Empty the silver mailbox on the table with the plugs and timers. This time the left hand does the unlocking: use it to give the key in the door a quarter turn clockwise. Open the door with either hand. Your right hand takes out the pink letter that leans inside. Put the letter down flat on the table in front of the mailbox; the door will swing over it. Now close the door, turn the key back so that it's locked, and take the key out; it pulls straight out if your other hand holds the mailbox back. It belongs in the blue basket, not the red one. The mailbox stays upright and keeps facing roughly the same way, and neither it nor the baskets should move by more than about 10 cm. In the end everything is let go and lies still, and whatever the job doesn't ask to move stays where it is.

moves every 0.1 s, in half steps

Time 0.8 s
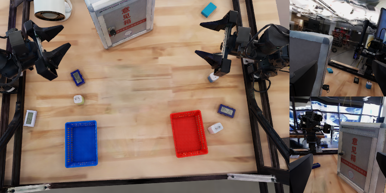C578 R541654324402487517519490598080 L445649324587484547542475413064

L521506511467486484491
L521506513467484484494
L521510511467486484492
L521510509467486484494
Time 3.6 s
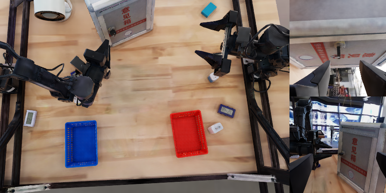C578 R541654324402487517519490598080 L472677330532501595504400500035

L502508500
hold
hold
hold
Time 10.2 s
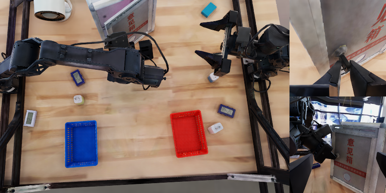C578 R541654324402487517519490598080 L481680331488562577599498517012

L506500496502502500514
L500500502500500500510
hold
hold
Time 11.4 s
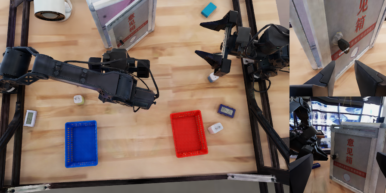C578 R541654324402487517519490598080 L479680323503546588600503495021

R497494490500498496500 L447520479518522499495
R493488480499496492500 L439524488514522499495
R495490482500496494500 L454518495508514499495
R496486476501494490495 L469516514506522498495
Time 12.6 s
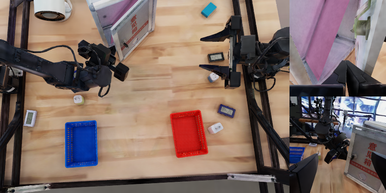C578 R540644308400505504503484599066 L475689333549536580585503447000

R501494488502498496495 L542500473500504500500
R501496492 L551502463
R503492490502498498500 L559498458500504498500
R503496492 L562498466500504498500
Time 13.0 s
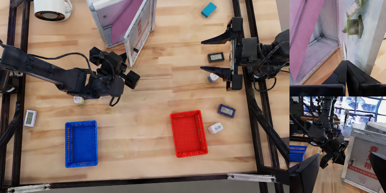C578 R540643307400507503502482598062 L486689326551536578583502445000

R500496496502500498500 L568500472500504500500
R500498496 L566500476500504500500
L567500484
L573500491500504500500
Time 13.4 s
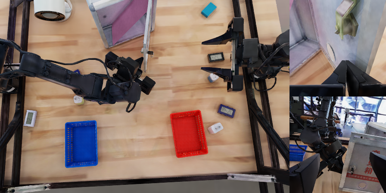C578 R540642306400508503502481598062 L499690322553536577582503443000

L573498493500506500500
L570498503
L572500509500504500500
L569500513498504500500
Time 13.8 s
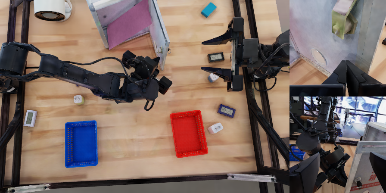C578 R540642306400508503502481598062 L513690323555536575580503440000

L567500522500506500500
L566498528
L560500528500504500500
L537500518
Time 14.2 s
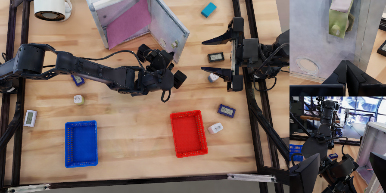C578 R540642306400508503502481598062 L525691328557537574578503438000

L527500518
L525498522500502500500
L525500522
L521500519
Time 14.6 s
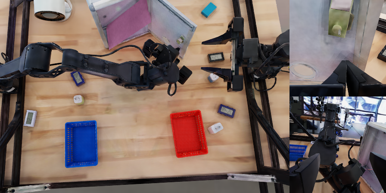C578 R540642306400508504502481598062 L529691332558537573578503437000

L517500513
L513498511500502498500
L511498509
L509500509
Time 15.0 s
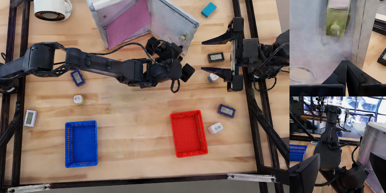C578 R540642306400508504502481598062 L532691334558537572577502436000

L510500507
L507500509
L507500509
L506500506
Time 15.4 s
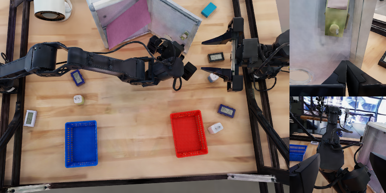C578 R540642306400508504502481598062 L533691336559537572577502436000

L504500502
hold
hold
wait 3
R492508501507500492500 L477496486500500502507
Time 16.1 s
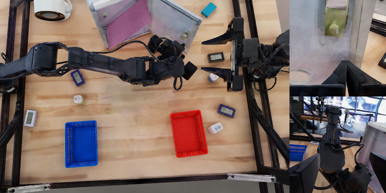C578 R540642306400508504502481598062 L533691336558537572577503436000

R484512503513504489500 L456492471498502502507
R478520505519506485495 L440484466498502502509
R476520504521506483495 L436480468498500502506
R476518506519506485500 L438482472
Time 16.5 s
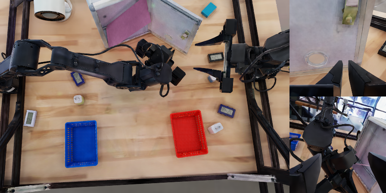C578 R536646307402518509503468595058 L522688329558539571576504436007

R476518506521506485500 L437480476498500500506
R475522508521506483500 L435478480498502500506
R477516509519506485500 L443476482
R477520509519506483500 L443474484500502500506
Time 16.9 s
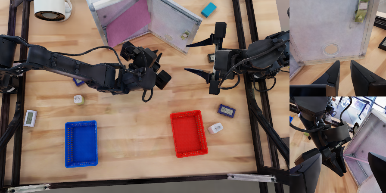C578 R531651308405528516501455589058 L510683325559539571576503435014

R473522510523506481500 L439474484500502500505
R477520511519506485500 L447478486
R477520511519506485494 L447478486500502500505
R473524512523506481494 L439476486500502500505
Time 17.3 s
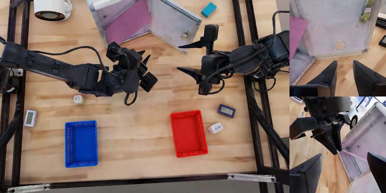C578 R526655310410536524499443582054 L499677322560539570575503434020

R477516513519504485500 L452480491
R477520515521504483500 L453478487500502500505
R471526516523506481500 L443476486500504498500
R479518511517504487500 L457482489
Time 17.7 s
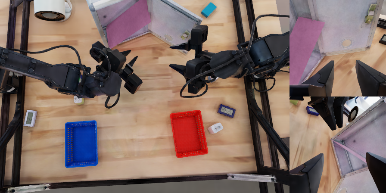C578 R521660313415542532493431572053 L489673319562539569573503432026

R479518513519504485500 L458484491
R471522516523506481500 L449480489500502500500
R467530522530508476494 L439476488500504498500
R466530524532506476494 L443478488
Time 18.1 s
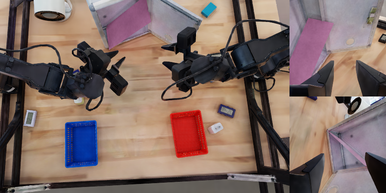C578 R515665316422547543485421560049 L479668317563538567572502431026

R466528526530506476495 L447480488500504498500
R464530526530506476500 L447482488
R464528524530506476500 L451486489502504498500
R466530526530506476500 L452486491
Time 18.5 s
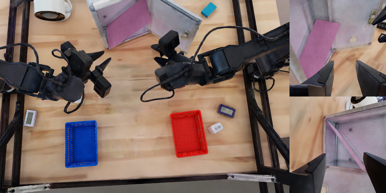C578 R508671321432549555473414543046 L469664315566537566570502429026

R466528526530504478500 L456488491502504498500
R466528526532504476500 L460490493
R466528526532506476500 L464492494502502498500
R466526526530506478500 L466492496502502498500
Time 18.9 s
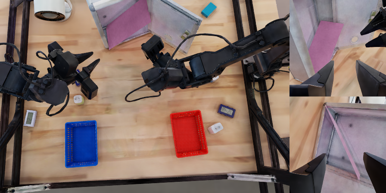C578 R502677326442546567460412525046 L461662313567535565569502428026

R468528526530506476500 L470494496
R468526526530506476500 L474494494502502498500
R470526524530506476500 L478496497
R470524522530506478500 L482498497
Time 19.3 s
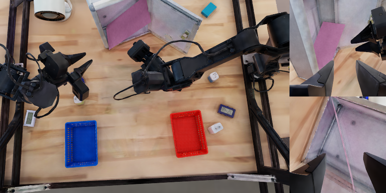C578 R496683331451540578446416509046 L457661312569533565568502427026

R481516515519504487500 L488498499
R485514511517504487500 L492498499
R483514513517504487500 L494498500500502498500
R483514513517504487500 L494500500
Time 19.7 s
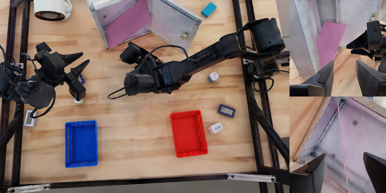C578 R492687334457534584438421500046 L455661312569533564568502426026

R489508509511504491500 L494500500
R492508505509504493500
R492506505511502493500
R491508507511502493500
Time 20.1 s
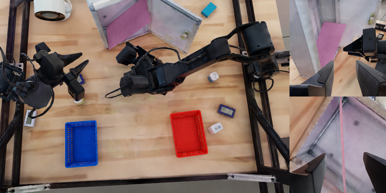C578 R491688335460530586434425495046 L454661312569533564567502426026

R492506505508502495500
R494504506506504494500 L498500500
R494506506506504494500
R494506506508502495500
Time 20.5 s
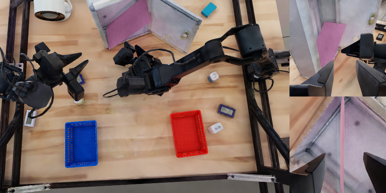C578 R489689336463527589431428493046 L454661312569533564567502426026

R496504504506500496500
hold
hold
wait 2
R497496514
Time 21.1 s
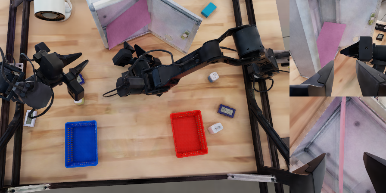C578 R489690337463526589430429491046 L454661312569533564567502426026

R494490530
R493490546
R495492552
R490496537503500490470
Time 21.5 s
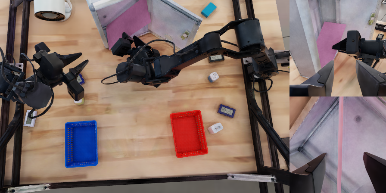C578 R487688346463526589430429491041 L454660312569533564567502426026

R485500519507500480470
R488500505505500486464
R498502502502500496480
R500500500500500500493
